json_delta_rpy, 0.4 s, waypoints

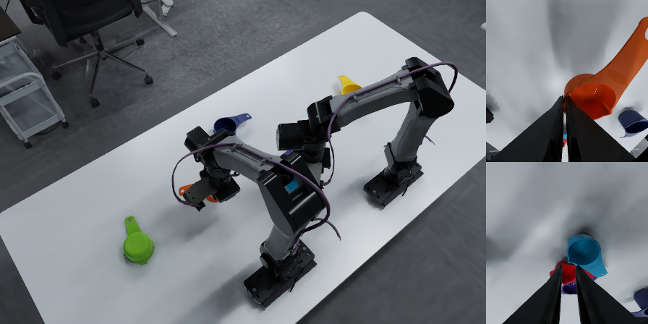R 152 -4 85, -2 0 -100, 67 74 -1, 19. L 245 238 92, 2 -1 -100, 100 -7 2, 3. Camera -193 520 1059, 42 -35 -84, -62 -78 1

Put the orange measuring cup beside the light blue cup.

{"right": {"position": {"x": 21.2, "y": -16.1, "z": 13.7}, "rotation": {"roll": 2.6, "pitch": -2.0, "yaw": -5.7}}, "left": {"position": {"x": -2.1, "y": -16.4, "z": -3.0}, "rotation": {"roll": 0.0, "pitch": 0.0, "yaw": -14.9}, "grip": 0.00}}
